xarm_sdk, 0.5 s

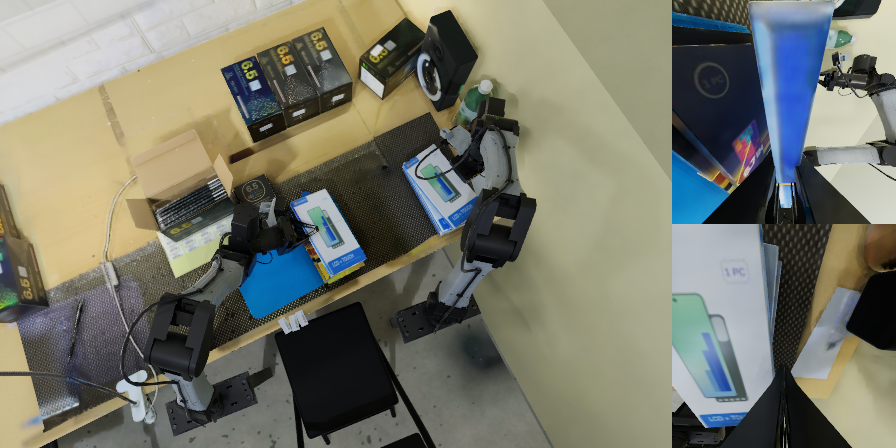R 306 -500 73, 1 -1 -100, 25 -97 1, 0. L 298 -76 83, -7 -93 -35, 5 -36 93, 13. Camera 40 -47 1139, 23 -8 -97, -36 -93 -1
right.set_servo_cartesian([306.5, -499.9, 72.5, 179.4, -0.5, 14.8])
right.set_gripper_position(0)
left.set_servo_cartesian([298.4, -76.3, 83.0, 110.6, 4.2, -2.8])
left.set_gripper_position(110)

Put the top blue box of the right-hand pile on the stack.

right.set_servo_cartesian([312.1, -503.1, 69.3, 179.0, -1.0, 14.8])
left.set_servo_cartesian([292.2, -74.2, 80.4, 109.5, 4.3, -4.1])
left.set_gripper_position(74)
